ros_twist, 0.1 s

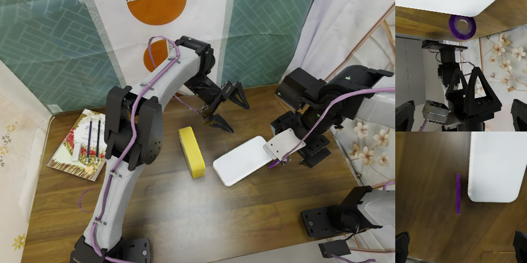R 189 -198 147, 0 0 -100, 92 39 0, 88. L 290 -73 171, -58 -68 -45, 74 -67 6, 86. Camera 3 86 665, 47 -7 -88, -16 -99 0

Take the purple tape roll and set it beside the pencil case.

right_twist: {linear: {x: 0.000, y: 0.000, z: 0.000}, angular: {x: 0.00, y: 0.00, z: 0.00}}
right_gripper: {position: 0.090}
left_twist: {linear: {x: 0.000, y: 0.000, z: 0.000}, angular: {x: 0.00, y: 0.00, z: 0.00}}
left_gripper: {position: 0.086}
